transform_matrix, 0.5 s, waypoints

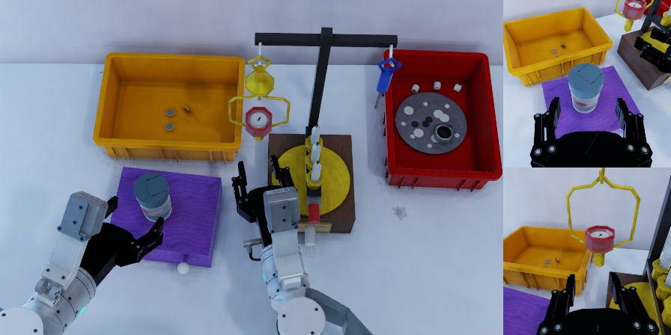R 557 96 124, 96 23 -12, 23 -97 0, 44. L 465 270 146, 82 -36 -44, -41 -91 0, 69. Camera 97 94 1056, 44 1 -90, 3 -100 0
right matrix: 0.120 0.234 0.965 0.557 0.033 -0.972 0.232 0.096 0.992 0.004 -0.124 0.124; gripper: 0.044
left matrix: 0.406 -0.406 0.818 0.465 -0.180 -0.914 -0.364 0.270 0.896 0.001 -0.444 0.146; gripper: 0.069

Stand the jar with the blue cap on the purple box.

left matrix: 0.412 -0.404 0.817 0.464 -0.180 -0.915 -0.361 0.271 0.893 0.001 -0.450 0.143; gripper: 0.070
